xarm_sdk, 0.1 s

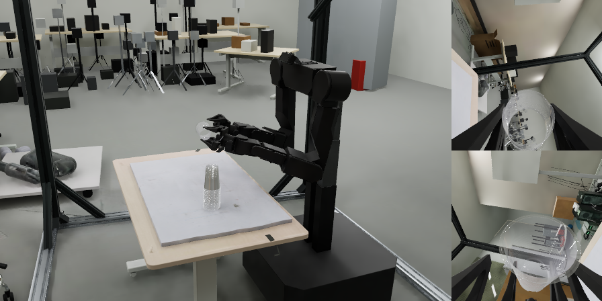R 430 -85 268, 97 11 21, 22 -5 -97, 84. L 456 -42 261, 75 -63 19, -20 5 98, 52. Camera 984 1690 847, -32 -88 -34, -94 34 0
right.set_servo_cartesian([430.0, -84.9, 267.6, -77.7, -4.4, -84.2])
right.set_gripper_position(711)
left.set_servo_cartesian([455.9, -42.1, 261.2, 79.1, -5.2, 51.0])
left.set_gripper_position(443)

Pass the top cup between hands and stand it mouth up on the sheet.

right.set_servo_cartesian([438.0, -86.7, 262.7, -78.4, -4.8, -84.2])
right.set_gripper_position(717)
left.set_servo_cartesian([455.9, -42.2, 261.3, 79.1, -5.1, 51.0])
left.set_gripper_position(433)
